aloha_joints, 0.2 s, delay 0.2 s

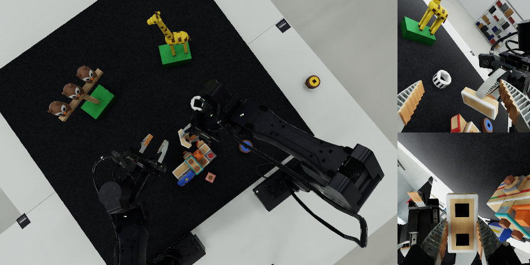R joints 18 97 65 -27 -49 78, 331 -33 174, 8 83 -56, -70 -35 -63, 30. L joints -12 92 40 38 49 -34, 370 53 203, 46 -87 -17, -58 -44 69, 83. Camera 294 -49 833, 5 -3 -100, -57 -82 0
[-0.205, 1.599, 0.698, 0.664, 0.849, -0.585, 0.92, 0.319, 1.701, 1.131, -0.477, -0.860, 1.354, 0.34]

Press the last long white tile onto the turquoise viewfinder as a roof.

[-0.096, 1.559, 0.460, 1.240, 1.050, -0.841, 0.93, 0.363, 1.737, 1.182, -0.361, -1.097, 1.406, 0.10]
